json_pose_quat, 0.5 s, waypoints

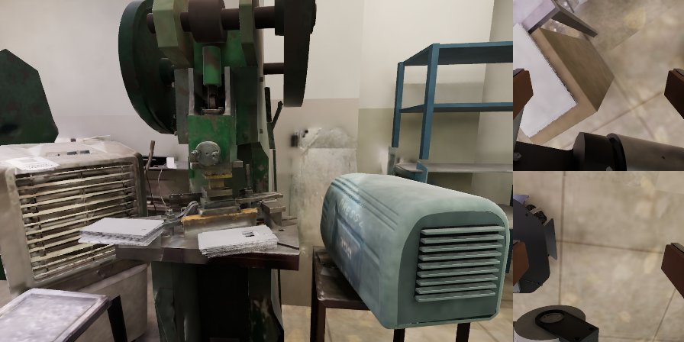R 296 -498 155, -1 -1 -100, 1 -100 1, 74. L 374 497 151, 28 -1 -96, -65 -74 -18, 74. Base. Head 0 8. Camera 108 -2 367, 99 0 -14, 0 -100 0
{"right": {"position": [0.296, -0.498, 0.155], "rotation": [0.007, 1.000, 0.003, -0.005], "gripper": 0.074}, "left": {"position": [0.374, 0.497, 0.151], "rotation": [0.046, -0.924, 0.356, -0.132], "gripper": 0.074}, "base": [0.000, 0.000, 0.000], "head": [0.000, 0.137]}

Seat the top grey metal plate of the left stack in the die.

{"left": {"position": [0.374, 0.497, 0.152], "rotation": [0.047, -0.924, 0.357, -0.133]}, "base": [0.013, -0.021, -0.012]}
